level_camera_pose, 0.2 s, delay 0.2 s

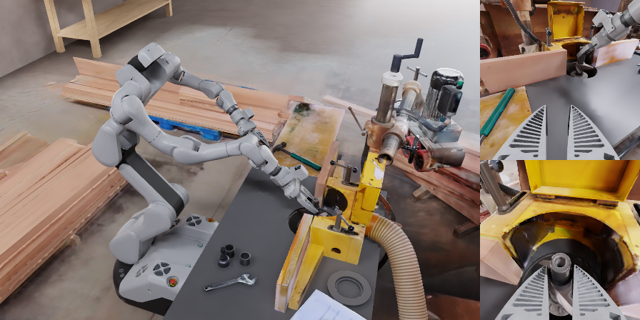R 319 1189 1386, 70 70 -10, -14 0 -99, 45. L 120 1147 1784, 60 50 -62, -72 0 -69, 41. Camera 1288, 0 56 83, 100 0 0
R580797597570570490486500401045 L530787696560550438428500431041

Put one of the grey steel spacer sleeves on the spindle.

R579800596570571490486501401000 L530787696560550438428500431042
